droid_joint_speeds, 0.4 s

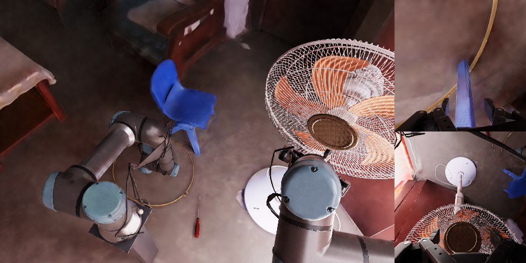R joints 105 -142 120 -104 -107 22, 238 -185 1074, 62 -14 -77, 22 97 0, 88. L joints 98 24 63 -216 -83 44, 628 562 112, 61 21 -77, 37 78 51, 64. Camera -142 -61 1676, 49 23 -84, 42 -91 0

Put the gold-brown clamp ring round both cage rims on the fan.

[0.00, 0.00, 0.00, 0.00, 0.00, 0.00, 0.00, 0.00, 0.02, -0.05, 0.02, 0.00, 0.00, 0.25]
